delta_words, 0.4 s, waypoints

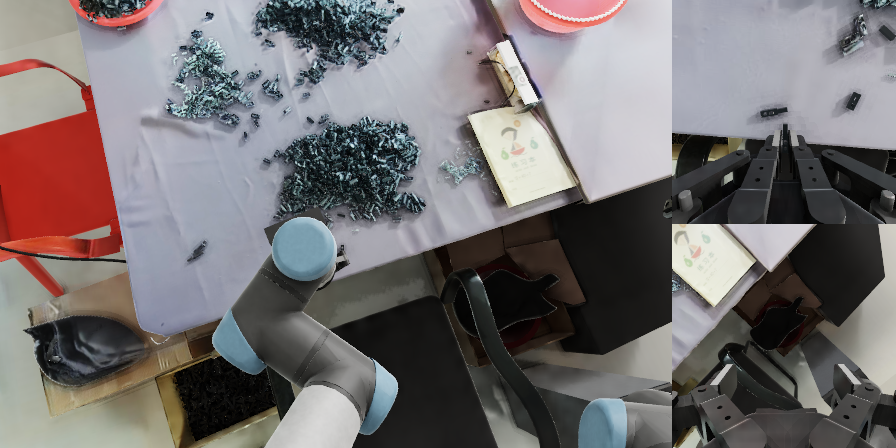R 472 533 132, 2 100 -2, 90 -2 -44, 85. L -38 792 99, 0 100 0, 92 0 39, 6. Camera 834, 0 97 24, 100 0 0

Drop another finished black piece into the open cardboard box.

R right 0 L left 120 up 11 near 84 cw 12 close 6
